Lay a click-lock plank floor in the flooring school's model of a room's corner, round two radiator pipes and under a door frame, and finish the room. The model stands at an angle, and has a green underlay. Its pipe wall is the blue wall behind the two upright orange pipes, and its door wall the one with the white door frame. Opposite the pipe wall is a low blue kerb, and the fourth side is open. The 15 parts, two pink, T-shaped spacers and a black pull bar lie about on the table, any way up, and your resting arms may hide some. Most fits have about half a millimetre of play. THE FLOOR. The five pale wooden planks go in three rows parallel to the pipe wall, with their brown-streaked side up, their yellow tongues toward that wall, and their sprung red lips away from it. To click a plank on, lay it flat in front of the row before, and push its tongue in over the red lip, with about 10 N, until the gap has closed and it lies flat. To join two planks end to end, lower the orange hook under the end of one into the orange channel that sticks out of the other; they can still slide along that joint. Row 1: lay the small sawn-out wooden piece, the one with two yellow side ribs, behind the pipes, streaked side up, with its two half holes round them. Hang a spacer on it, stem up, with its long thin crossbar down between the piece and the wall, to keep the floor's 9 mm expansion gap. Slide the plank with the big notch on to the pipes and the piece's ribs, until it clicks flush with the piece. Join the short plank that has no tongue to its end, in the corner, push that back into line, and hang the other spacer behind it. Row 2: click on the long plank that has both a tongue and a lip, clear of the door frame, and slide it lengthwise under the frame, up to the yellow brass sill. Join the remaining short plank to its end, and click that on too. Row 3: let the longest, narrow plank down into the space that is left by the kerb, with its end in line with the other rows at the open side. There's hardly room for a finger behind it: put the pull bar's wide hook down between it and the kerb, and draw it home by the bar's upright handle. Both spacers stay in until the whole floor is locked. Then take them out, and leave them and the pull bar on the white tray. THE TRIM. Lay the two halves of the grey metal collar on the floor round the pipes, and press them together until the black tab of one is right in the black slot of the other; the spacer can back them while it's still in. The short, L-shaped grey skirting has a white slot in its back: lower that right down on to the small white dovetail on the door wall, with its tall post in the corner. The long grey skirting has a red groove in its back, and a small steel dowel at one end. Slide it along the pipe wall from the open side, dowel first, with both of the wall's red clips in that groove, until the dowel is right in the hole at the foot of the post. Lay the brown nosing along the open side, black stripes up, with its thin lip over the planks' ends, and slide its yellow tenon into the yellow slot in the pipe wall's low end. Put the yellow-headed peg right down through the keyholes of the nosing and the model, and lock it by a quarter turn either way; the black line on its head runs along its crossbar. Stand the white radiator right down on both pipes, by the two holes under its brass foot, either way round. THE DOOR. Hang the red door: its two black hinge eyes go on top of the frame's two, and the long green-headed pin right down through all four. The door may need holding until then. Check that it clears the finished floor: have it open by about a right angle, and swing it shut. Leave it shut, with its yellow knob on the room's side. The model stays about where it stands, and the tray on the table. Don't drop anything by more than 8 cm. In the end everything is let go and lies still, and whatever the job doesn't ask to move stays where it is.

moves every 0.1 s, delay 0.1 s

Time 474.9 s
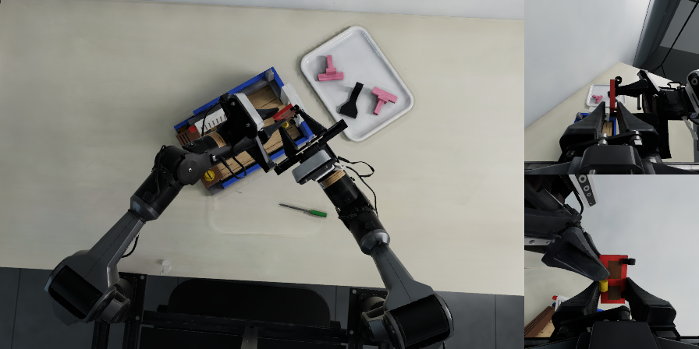C582 R512755315442489581580472553042 L509753313575545548555499416021

L503491500501499497500
L503491500502500498500
L503491500
L503491500
L503491501
L503491500
L503491500
L503491500
L503491500
L503491500
L503491500
L502492500
L502493501
L501495501
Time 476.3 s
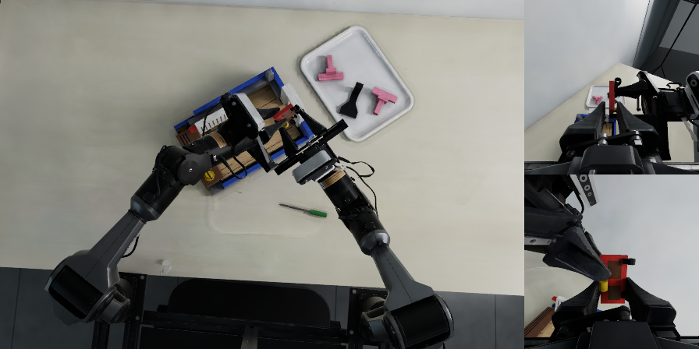C582 R512755315442488581580472553042 L509751313575544548554499416021

L501495501
L500496501
L500496500
L500497500
L500497500
L500497500
L500497500
L500496500
L500497500
L500497500
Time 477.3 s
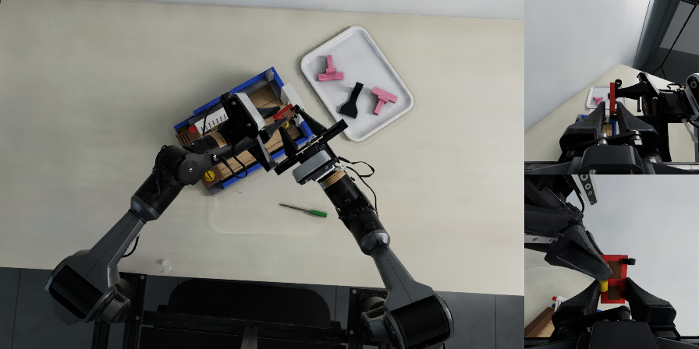C582 R512755315442488581580472553042 L509751313575544549555500416021

L500498500
L501496500
L501494499
L501494499
L500496499
L500497500
L500498500
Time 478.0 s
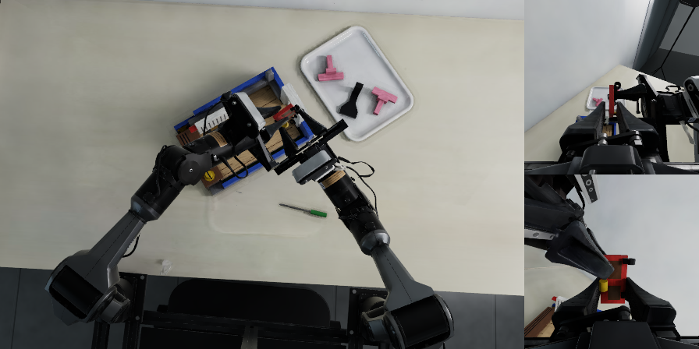C582 R512755315442488581580472553042 L510750313576543549555499416021

L500498499
hold
hold
L499499499500500500478
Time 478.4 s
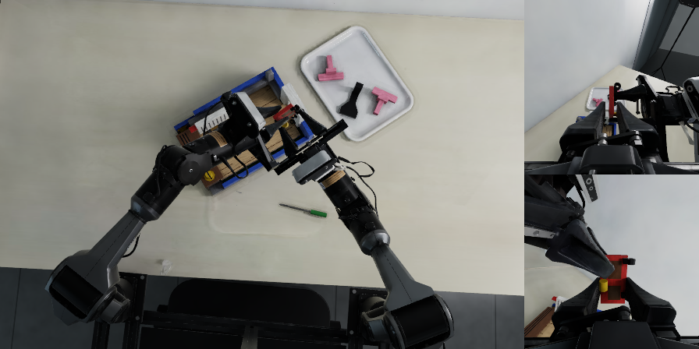C582 R512755315442488581580472553042 L510750313576543549555499416021

L499499500500500500478
L499499499500500500493
L499499500500500500494
L499499500500500500494
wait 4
R500500500500500500529
R500500500500500500529
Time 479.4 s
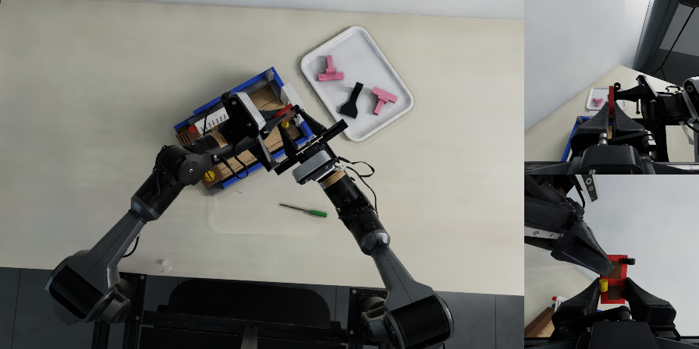C582 R512754315442488581580472553046 L510750313576543549555499416007

R500500500500500500523
R500500500500500500505
R506502492
R512503485
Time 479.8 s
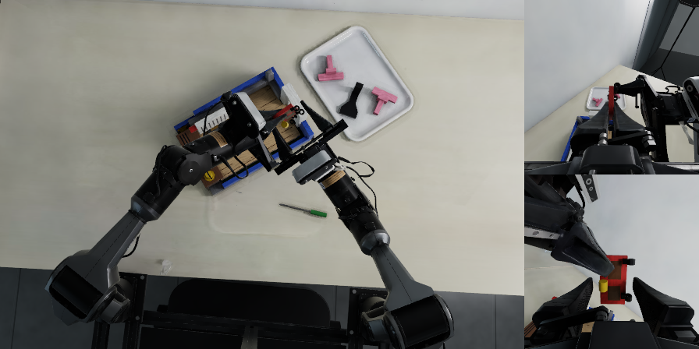C582 R512755315442488581580472553069 L510750313576543549555499416007

R518505476
R520504471
R528505477497503499500 L499499502499500502494
R535506485493507497500 L498499505498501503494
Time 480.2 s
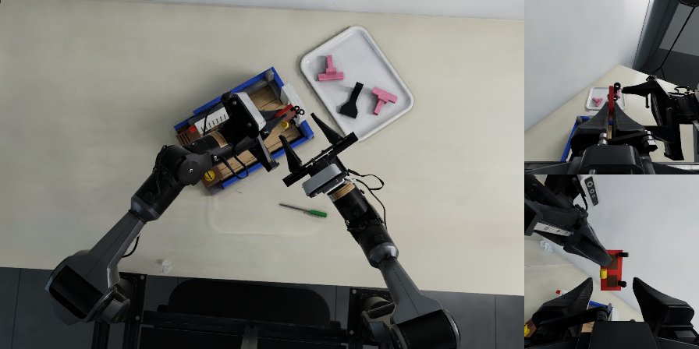C582 R519756308444488582581472551069 L510749313576543549554500416007

R552516502485516494500 L496522510496502507494
R565527516477524492500 L493548516495503510494
R576538518470530492500 L490573517493503512494
R581541515467532493500 L489586515492503512494
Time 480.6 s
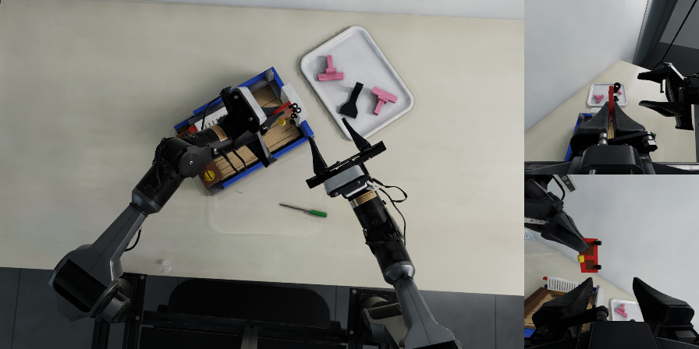C582 R535760309460505591587473540069 L509755316574549546552501415007

R583542502463533496500 L489589511492502510494
R583543489460533499500 L488585510493501508494
R572544470457531504500 L491574510495500507494
R561544456456527507500 L494566510496499506494
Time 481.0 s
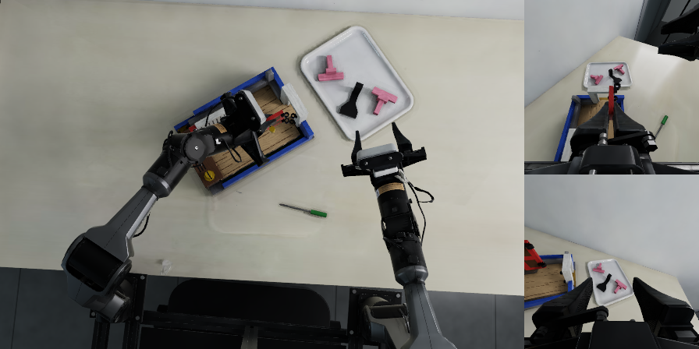C582 R566776309500551586598481511069 L505786318568563537548500412007

R539541446457521510500 L502552510498499504494
R525536442460516512500 L508542510498498502494
R512530447467512511500 L510529509
R504526454473509511500 L510520507
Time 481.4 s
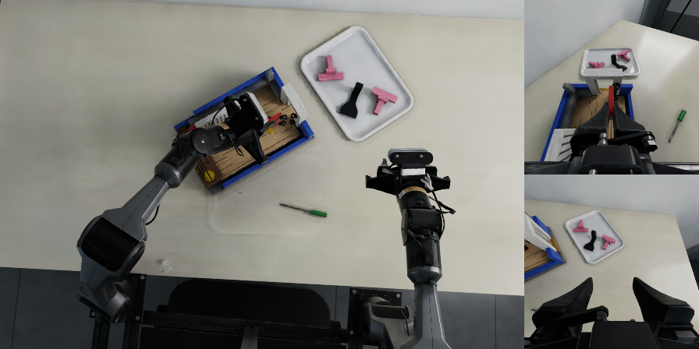C582 R576788291507584554600495495069 L506800322566566537549499413007

R500521469483505507500 L507509505
R500517481490503505500 L504504503
R500512490495501502500 L502502502
R500510493496500501500 L501502501
